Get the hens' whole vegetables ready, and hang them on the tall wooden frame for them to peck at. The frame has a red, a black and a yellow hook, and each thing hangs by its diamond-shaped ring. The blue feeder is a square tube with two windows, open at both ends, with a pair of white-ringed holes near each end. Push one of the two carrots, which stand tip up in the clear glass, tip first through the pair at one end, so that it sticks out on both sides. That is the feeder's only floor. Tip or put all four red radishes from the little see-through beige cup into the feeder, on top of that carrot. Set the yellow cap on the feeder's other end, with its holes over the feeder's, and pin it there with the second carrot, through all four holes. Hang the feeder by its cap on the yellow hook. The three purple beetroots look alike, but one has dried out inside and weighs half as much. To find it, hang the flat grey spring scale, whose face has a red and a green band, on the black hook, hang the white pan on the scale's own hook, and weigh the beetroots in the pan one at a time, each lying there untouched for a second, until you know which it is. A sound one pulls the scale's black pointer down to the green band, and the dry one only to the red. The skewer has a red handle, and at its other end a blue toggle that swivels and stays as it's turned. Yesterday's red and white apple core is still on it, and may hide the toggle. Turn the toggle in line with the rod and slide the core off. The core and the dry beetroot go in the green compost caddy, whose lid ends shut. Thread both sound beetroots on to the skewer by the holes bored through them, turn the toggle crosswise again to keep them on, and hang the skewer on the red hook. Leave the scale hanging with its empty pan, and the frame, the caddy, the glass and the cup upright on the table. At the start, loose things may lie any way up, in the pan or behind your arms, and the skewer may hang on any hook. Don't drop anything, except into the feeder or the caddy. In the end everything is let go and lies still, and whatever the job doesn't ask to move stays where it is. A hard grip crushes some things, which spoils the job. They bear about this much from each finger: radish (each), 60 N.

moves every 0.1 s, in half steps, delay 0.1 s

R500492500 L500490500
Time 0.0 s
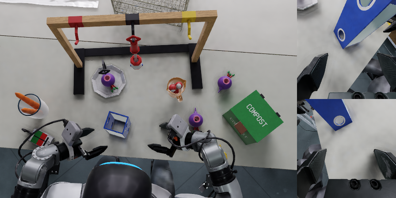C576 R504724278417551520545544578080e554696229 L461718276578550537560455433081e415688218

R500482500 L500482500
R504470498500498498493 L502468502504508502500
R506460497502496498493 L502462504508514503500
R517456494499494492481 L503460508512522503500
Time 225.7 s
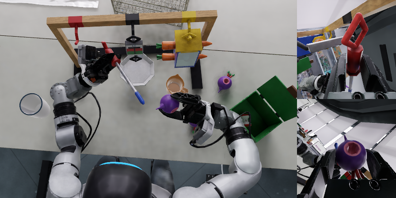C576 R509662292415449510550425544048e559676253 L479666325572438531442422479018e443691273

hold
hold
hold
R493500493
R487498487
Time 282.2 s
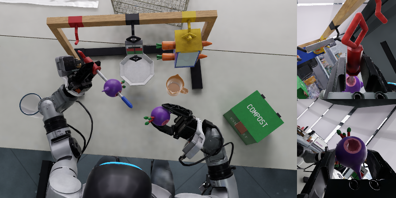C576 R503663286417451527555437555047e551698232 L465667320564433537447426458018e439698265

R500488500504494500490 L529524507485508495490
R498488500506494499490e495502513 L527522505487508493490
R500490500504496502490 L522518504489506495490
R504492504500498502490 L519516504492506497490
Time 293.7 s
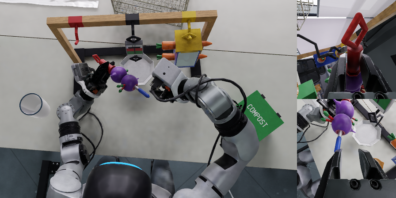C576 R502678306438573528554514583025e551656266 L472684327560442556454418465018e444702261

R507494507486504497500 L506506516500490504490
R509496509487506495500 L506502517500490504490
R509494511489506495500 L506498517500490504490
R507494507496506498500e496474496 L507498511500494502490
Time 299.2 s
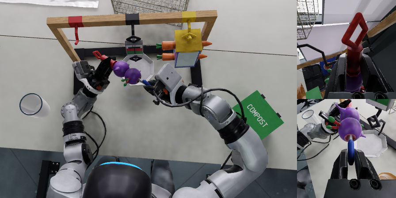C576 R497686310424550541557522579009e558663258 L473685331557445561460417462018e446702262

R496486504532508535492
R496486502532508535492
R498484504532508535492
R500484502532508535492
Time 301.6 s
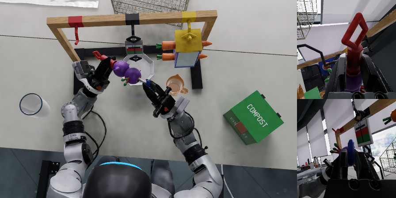C576 R496682311440443557557520580009e542702245 L473684331556444561459417461018e446702262

R500496498
hold
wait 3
R498498498502498500514
hold
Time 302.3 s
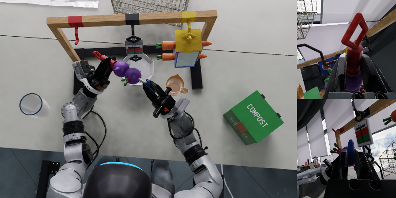C576 R496682311440443557557520580010e542702245 L473684331556444561459417461018e446702262

R498500500500498500496
R492510501494496499489 L500494498
R494510501494496499495 L500494498
R492510499 L500494500
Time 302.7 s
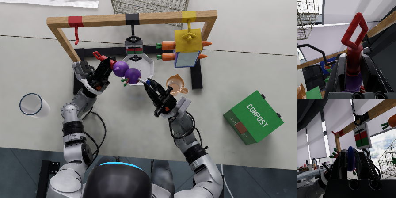C576 R497681311442442556558519579010e542701245 L473685331556445562460417462018e446702262

R494508499 L500494500
R496506498 L502496500
R496506498498500498510 L502496500
R498504498500500500510 L502496498
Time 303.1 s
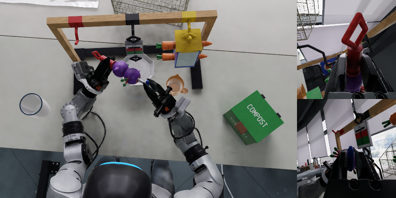C576 R496682311440443556556520580012e542701245 L473685331556445562460417461018e446702262

R504496500502502502506
R504496500
R504498502
R504498502
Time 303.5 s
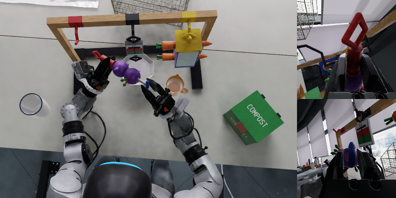C576 R496682311440443556556520580019e542702245 L473685331556444561460417461018e446702262

R504500502500502500509
R502502502500502500509
R506506497500500500505
R509510493
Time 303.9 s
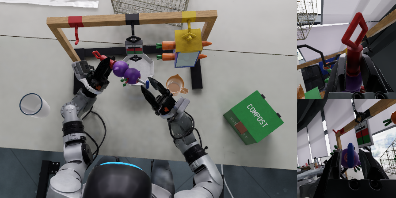C576 R496682311440443556557520580027e542702245 L473685331556444561460417461018e446702262

R514514484 L498498498500498504490
R522518482 L494496497501498508490
R524520479 L487490493504496518490
R524518479 L481486490507494525490
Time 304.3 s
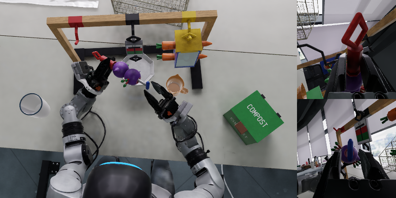C576 R499685308440443556556519580027e543702242 L473685330558446561463416461018e446702261

R520514484 L472480485510490535490
R515510490 L472478481510490539490
R510506495 L474478479512490541490
R506502499 L473480477512492543490
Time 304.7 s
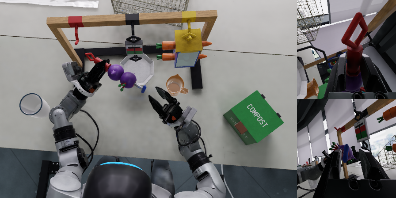C576 R502687306440443556556519580027e544702240 L469682327566457562483412456018e442703258

L475482476512492543490
L477482476512492543490
L480484478512492543490
L480484480512492543490
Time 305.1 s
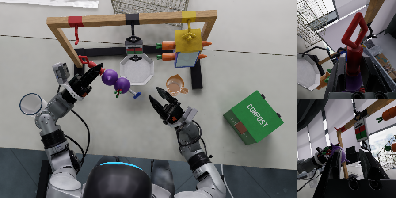C576 R502687306440443556556519580027e544702239 L466680323574471561508414450018e437703256

L482486482512492543490
L482486482512492543490
L480486486512492543490
L481484490512492543490
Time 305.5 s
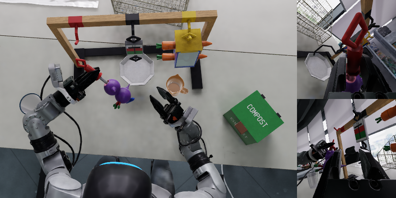C576 R502687306440443556556520580027e544702239 L465677319578488561532423444018e431700256

L481484494512494543490
L482478498514494541490
L480476504514494541490
L483476508514494541490e455452511
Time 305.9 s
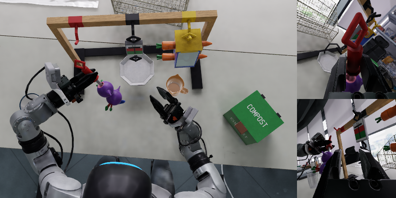C576 R502687306440443556556520580027e544702239 L463675317579505561551439439018e425695258

L481476514514494541490e455444511
L482474520514494541490
L481466526516492535490
L475472531515490533490
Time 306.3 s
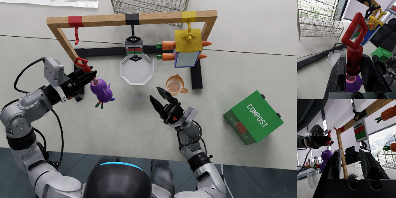C576 R502687306440443556556520580027e544702239 L463671317577520561563461433018e419686261

L473480531511490525490
L475480529510490519490e480456502
L475480529508490515490e482460498
L477476529509490511490
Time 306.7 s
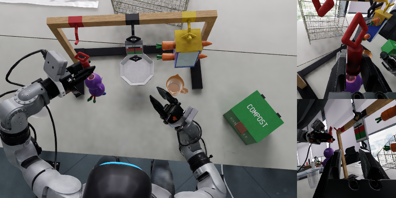C576 R502687306440443556556520580027e544702239 L462669320572531562569476431018e416679264

L480472524511492509490
L475474527511490509490
L473474529511488509490
L474476525511488505490
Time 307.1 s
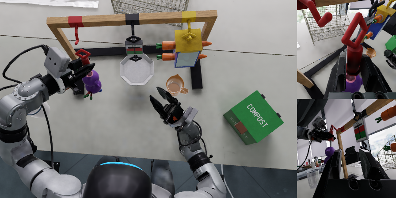C576 R502687306440443556556520580027e544702239 L462668321571534561569482430018e415674264

L474478521508488501490
L476480519508490499490
L478478516508490497490
L476478519508488497490
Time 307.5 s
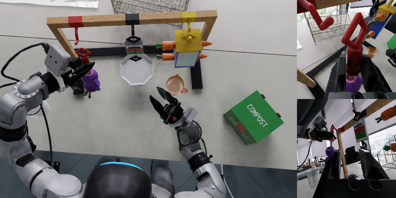C576 R502687306440443556556520580027e544702239 L462668322570536561569485429018e415673265

L476476519508488497490
L481480514508490497490
L489486509506494497490
L494492503
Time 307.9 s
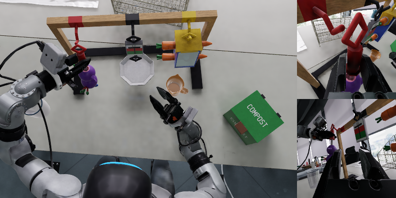C576 R502687306440443556556520580027e544702239 L460665324568534565572486432018e415672265

hold
hold
hold
L498504500
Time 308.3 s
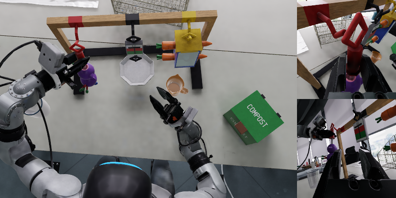C576 R502687306440443556556520580027e544702239 L459664324568532566573486433018e415672265

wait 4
L500500498
L500500496500496498490
L498500500
L502498502500496496490
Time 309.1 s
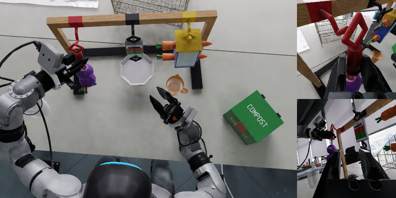C576 R502687306440443556556520580027e544702239 L458665324567533567574486434018e414672264

L503500510
L504502518
L504504522504502498490
L503508526
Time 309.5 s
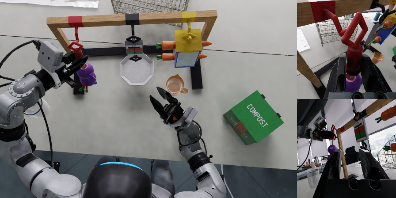C576 R502687306440443556556520580027e544702239 L458665326566533568575485435018e415673265

L504510524508502499490
L504514522510500499490
L505506514510502499490
L505506512510502499490
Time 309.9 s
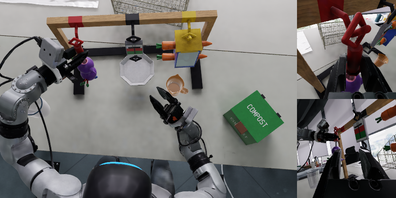C576 R502687306440443556556520580027e544702239 L457668330565530570575487435018e415674265

L507504509512502501490
L503506512512500501490
L507506509514502501490
L507508509516502500490
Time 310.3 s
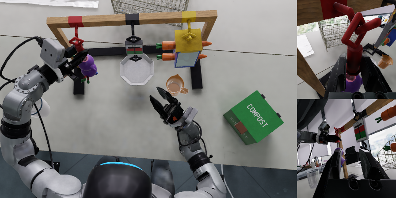C576 R502687306440443556556520580027e544702239 L457669332565526571575491434018e416676264

L505508508512502501490
L504508504508500501490
L502510504506500501490
L502508502
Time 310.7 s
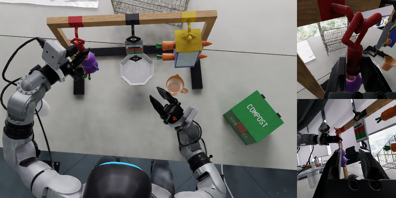C576 R502687306440443556556520580027e544702239 L458669333566520572574496433018e416678263

L502508502
L502510500
L502510500
L502510500
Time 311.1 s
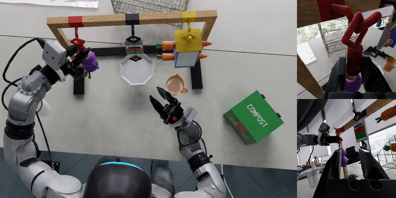C576 R502687306440443556556520580027e544702239 L458669333566519572574497433018e416679263

L502510500
L502508500
L502508500
L502508500
L500506500
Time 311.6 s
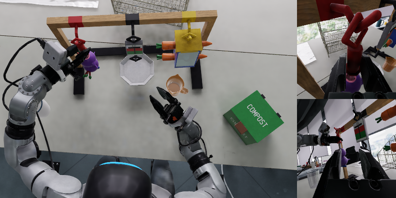C576 R502687306440443556556520580027e544702239 L458670333566518573574497433018e416679263

L500506500
L500506500
L500506500
L500506500
L500504500
L500504500
L500504500
L500504500
L500504500
L500504500498500500514
L500504500
hold
L500492500502500498490
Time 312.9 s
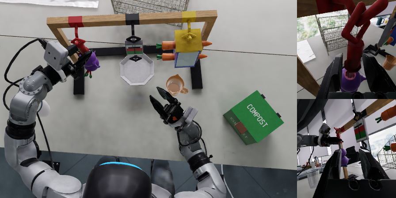C576 R502687306440443556556520580027e544702239 L458672333566522572574496433030e416679263

L502484500506500497489
L502484500506500497494
L500486500506500497494
L500486500504500498494
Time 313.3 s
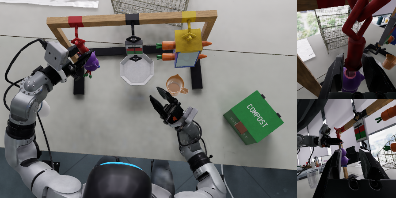C576 R502687306440443556556520580027e544702239 L458672333565522572575496434026e416679263

L502488500504502500514
L502490500
L502496500502502500496
L498508498496500500491
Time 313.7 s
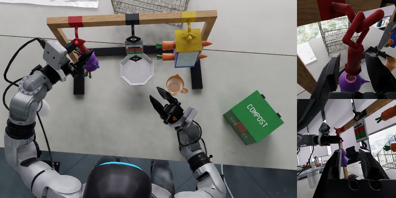C576 R502687306440443556556520580027e544702239 L458670333566519573575497433036e416679263

L498508500
L498508500
L498506500
L500504500
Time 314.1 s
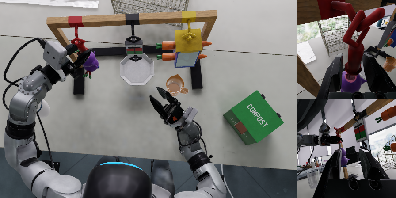C576 R502687306440443556556520580027e544702239 L458670333566519573575497433029e416679263

L500504498500500500510
L500502498500500500510
L500500500500500500506
L502496500
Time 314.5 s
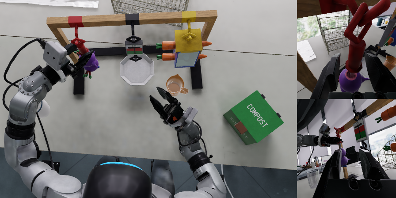C576 R502687306440443556556520580027e544702239 L458671333566520573575496434038e416679263

L502496500
hold
L498496496
L493496491
L484494482
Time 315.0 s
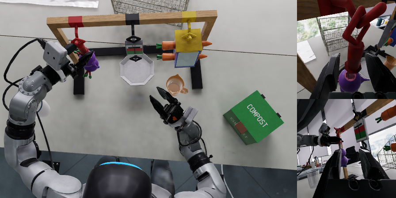C576 R502687306440443556556520580027e544702239 L458671333566520573574496433039e416679262

L480496478
L484494482
L486494483
L486496485
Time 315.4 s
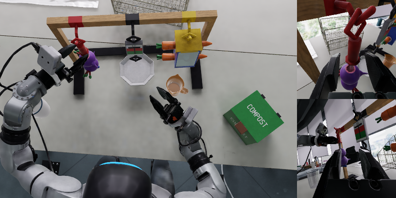C576 R502687306440443556556520580027e544702239 L455670330566520573575497434039e414679260

L486498485
L489496487
L491498491
L491498491
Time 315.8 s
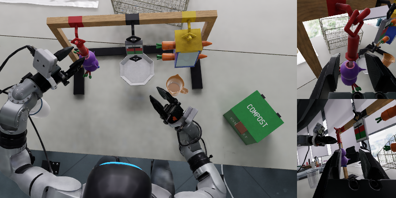C576 R502687306440443556556520580027e544702239 L453669328566519573575497434039e412679257

L489500489
L491502491
L493500495
hold
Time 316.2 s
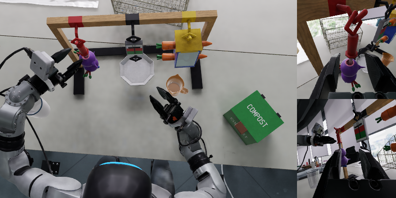C576 R502687306440443556556520580027e544702239 L452668326566519573575497433039e412679256

L498504498
L498506500
L498506500
L496504500
L496504500
hold
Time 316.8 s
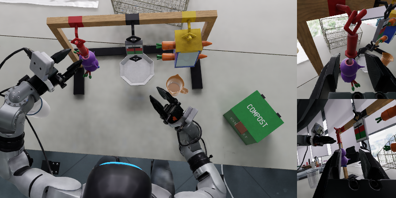C576 R502687306440443556556520580027e544702239 L451668326566519573574496433039e412678256

hold
hold
hold
hold
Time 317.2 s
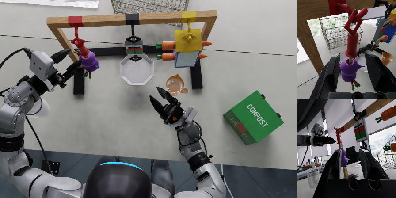C576 R502687306440443556556520580027e544702239 L451669326566520573575496433039e411679256

hold
hold
hold
hold
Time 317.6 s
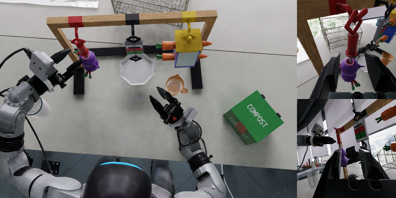C576 R502687306440443556556520580027e544702239 L451669326566520573575496433039e411679256

hold
hold
hold
hold
